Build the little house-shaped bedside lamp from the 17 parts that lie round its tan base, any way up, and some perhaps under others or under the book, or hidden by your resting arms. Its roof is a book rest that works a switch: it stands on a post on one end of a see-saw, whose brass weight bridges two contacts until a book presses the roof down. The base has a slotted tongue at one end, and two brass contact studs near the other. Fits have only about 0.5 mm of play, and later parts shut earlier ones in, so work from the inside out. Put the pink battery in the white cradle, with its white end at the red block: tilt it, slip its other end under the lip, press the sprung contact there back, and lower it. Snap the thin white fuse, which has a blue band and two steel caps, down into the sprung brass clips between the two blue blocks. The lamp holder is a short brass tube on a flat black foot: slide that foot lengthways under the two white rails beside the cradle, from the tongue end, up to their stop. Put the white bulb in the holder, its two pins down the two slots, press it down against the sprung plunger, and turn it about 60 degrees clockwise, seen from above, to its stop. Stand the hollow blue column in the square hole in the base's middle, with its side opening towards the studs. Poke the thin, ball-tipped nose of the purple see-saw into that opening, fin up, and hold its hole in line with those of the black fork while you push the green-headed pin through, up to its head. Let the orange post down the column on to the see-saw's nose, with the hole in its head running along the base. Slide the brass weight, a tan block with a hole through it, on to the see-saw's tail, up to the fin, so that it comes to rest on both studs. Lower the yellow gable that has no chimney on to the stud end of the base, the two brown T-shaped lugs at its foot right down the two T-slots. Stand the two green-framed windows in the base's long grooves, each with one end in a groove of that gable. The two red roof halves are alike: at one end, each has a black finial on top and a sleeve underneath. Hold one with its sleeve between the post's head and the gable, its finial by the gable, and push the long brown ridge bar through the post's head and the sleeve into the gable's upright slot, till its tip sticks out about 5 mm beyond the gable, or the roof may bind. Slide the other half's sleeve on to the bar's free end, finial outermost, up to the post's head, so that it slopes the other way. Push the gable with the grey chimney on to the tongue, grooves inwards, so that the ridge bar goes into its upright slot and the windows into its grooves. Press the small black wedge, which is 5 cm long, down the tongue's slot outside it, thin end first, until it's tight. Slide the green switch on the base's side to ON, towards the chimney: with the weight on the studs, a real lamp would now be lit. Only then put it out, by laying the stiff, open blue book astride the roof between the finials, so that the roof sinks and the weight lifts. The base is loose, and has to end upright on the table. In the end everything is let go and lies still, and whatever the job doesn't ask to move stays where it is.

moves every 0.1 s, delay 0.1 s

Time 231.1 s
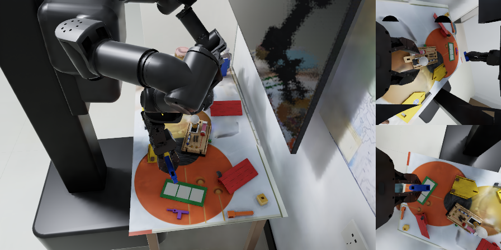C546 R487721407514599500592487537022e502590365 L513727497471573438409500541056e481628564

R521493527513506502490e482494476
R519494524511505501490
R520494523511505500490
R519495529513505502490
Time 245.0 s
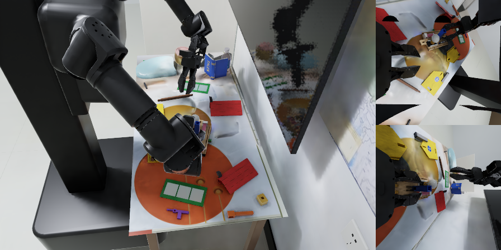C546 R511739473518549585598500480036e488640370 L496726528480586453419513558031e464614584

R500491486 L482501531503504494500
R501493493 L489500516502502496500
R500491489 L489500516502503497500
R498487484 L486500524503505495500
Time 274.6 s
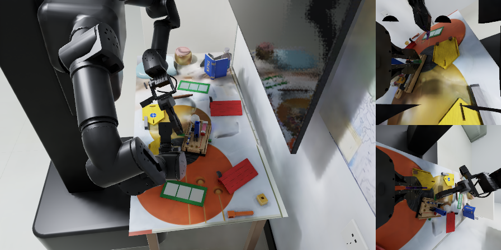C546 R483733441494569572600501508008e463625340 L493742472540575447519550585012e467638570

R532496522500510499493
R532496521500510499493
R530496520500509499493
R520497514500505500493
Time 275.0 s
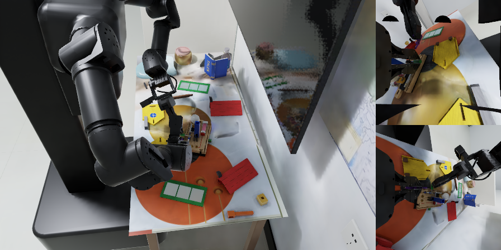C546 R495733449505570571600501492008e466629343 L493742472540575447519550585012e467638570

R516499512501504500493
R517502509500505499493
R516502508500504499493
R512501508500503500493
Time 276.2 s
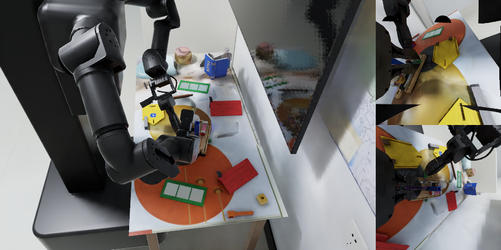C546 R507736457514571569598500480008e469636349 L493742472540575447519550585012e467638570

R502499500
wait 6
R501501503
R502503505501499500493
R503504507
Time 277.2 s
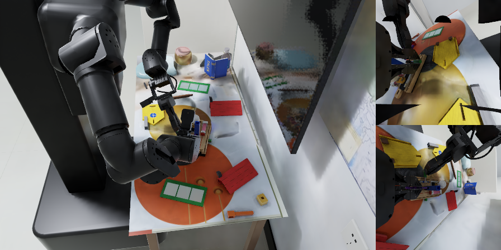C546 R508736458514571569598501480008e469637350 L493742472540575447519550585012e467638570

R504504506501499499493
R502504505
R501505502
R499505501
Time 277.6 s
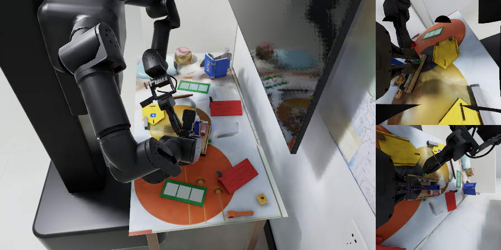C546 R509738460514570570598500481008e470639352 L493742472540575447519550585012e467638570

R498506501
R497507500
R496509498
R496509498
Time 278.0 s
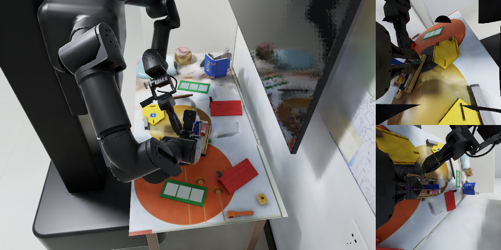C546 R510738461514569571598500481008e470640353 L493742472540575447519550585012e467638570

R496509498
R496509498
R495509497
R495509496
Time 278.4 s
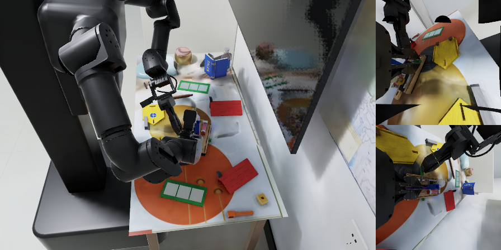C546 R510738462514568572598499481008e470640353 L493742472540575447519550585012e467638570

R495509496
R495509496
R495509495
R495509495
R495509495
R495509495
R495509495
R495509495
R495509495
R495509495
R495509495
R495509495
R495506495
R496503495
R496501495
R498499496
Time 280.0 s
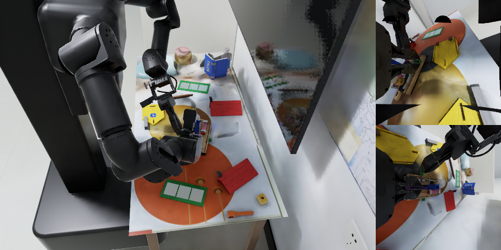C546 R510738462514569571598500481008e470640353 L493742472540575447519550585012e467638570

R498498497
R499497498
R499497499
R499498499
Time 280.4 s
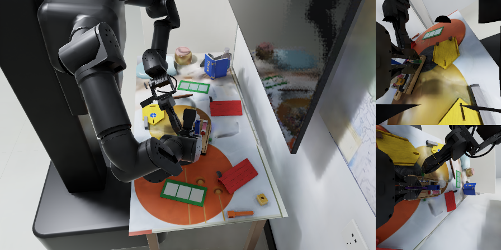C546 R509738461514570571598500481008e470639352 L493742472540575447519550585012e467638570

hold
R500501499
R499502499
R499502499
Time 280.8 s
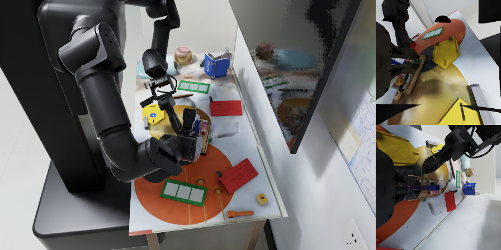C546 R510737461514570570598500481008e470639352 L493742472540575447519550585012e467638570

R498502500
R498501501
R498501501
R498501500
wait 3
R498501500
hold
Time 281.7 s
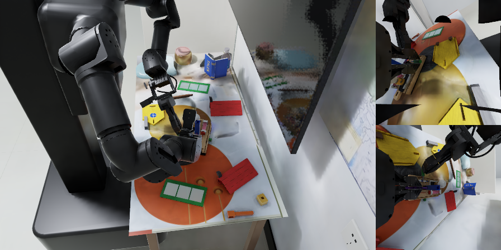C546 R509738461514570570598500481008e470639352 L493742472540575447519550585012e467638570

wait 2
R500501500
R500502501499500500493
R500503501
R500502502
R501502501
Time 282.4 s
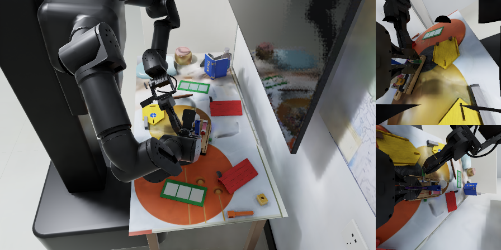C546 R509739461514570570598500481008e470640353 L493742472540575447519550585012e467638570

R500502501
hold
hold
hold
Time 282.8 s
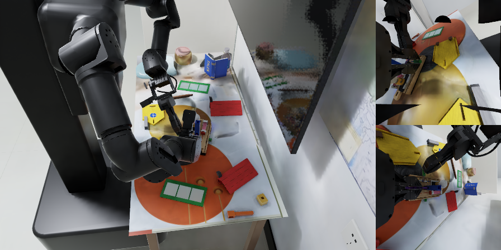C546 R509739461514570570598500481008e470640353 L493742472540575447519550585012e467638570

hold
R500502501
R500503501
R500503501499500500493
R500503501
R500503501
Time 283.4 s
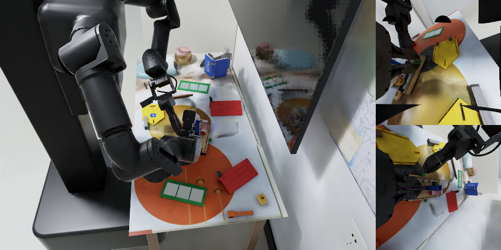C546 R509741461514571569598500481008e470641354 L493742472540575447519550585012e467638570

R500503500
R500502501
R500501502
R501500503
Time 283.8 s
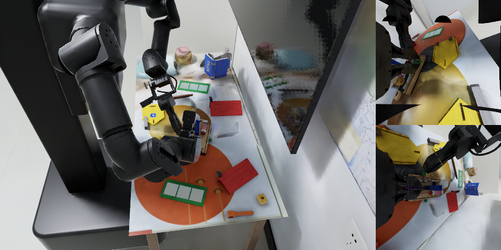C546 R509741462514571569598500481008e470641354 L493742472540575447519550585012e467638570

R501500503
R501499502
R500499502
hold
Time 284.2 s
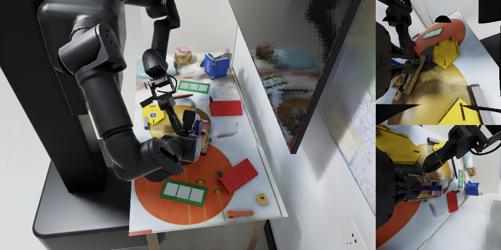C546 R509742462514571569598499481008e471642355 L493742472540575447519550585012e467638570

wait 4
R501498501500499501493
R501498501
R501498502
R501499503
R501499504
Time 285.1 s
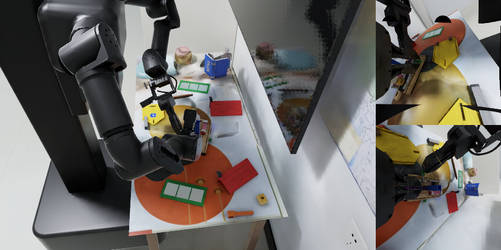C546 R510741463513571569598500482008e471642355 L493742472540575447519550585012e467638570

R501500504
R501500503
R501500503
R501500502
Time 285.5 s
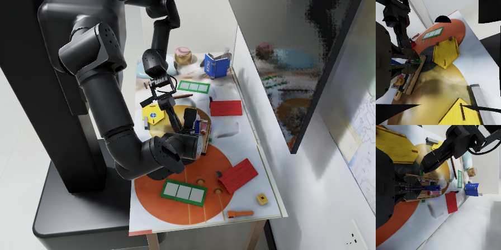C546 R510741464513571569598500482008e472642356 L493742472540575447519550585012e467638570

hold
hold
hold
R501501501 L502501501
R501501502 L504502501
